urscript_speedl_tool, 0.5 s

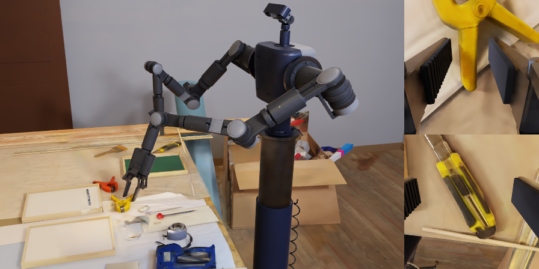R -218 773 2141, 1 100 -1, -34 2 94, 74. L -290 837 1574, -35 93 -12, -88 -28 39, 34. Camera 868, 0 34 94, 100 0 0

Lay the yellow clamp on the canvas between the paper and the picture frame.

speedl(in_tool([0.000, 0.000, 0.000, 0.00, 0.00, 0.00]), a=5) # right
rq_move(3) # right
speedl(in_tool([0.001, -0.002, 0.005, 0.00, 0.00, -0.01]), a=5) # left
rq_move(158) # left
